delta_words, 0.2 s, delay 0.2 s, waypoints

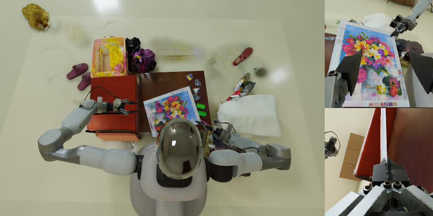R 258 1259 308, -87 11 48, 25 94 23, 2. L -169 1088 364, 98 21 5, 9 -17 -98, 60. Camera 1401, 0 95 31, 100 0 0

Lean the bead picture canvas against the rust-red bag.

R right 7 up 49 away 31 tipaway 6 ccw 7 tipright 3 close 2 L down 1 open 1
